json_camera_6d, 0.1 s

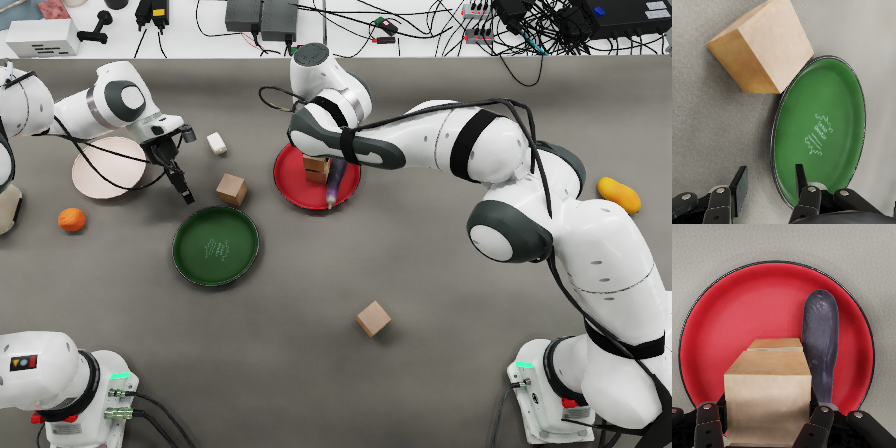R -53 -184 1104, -2 39 92, 97 23 -7, 59. L -392 -71 1100, 34 83 45, 39 31 -87, 44. Camera 1053, 2 -39 -92
{"right": {"position": [-0.053, -0.184, 1.104], "rotation": [0.237, -0.892, 0.385, 0.971, 0.226, -0.075], "gripper": 0.059}, "left": {"position": [-0.392, -0.071, 1.100], "rotation": [0.854, -0.470, 0.222, 0.394, 0.307, -0.866], "gripper": 0.044}}

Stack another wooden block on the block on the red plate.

{"right": {"position": [-0.053, -0.182, 1.107], "rotation": [0.236, -0.890, 0.389, 0.972, 0.225, -0.073], "gripper": 0.019}, "left": {"position": [-0.390, -0.066, 1.104], "rotation": [0.853, -0.471, 0.226, 0.397, 0.304, -0.866], "gripper": 0.044}}
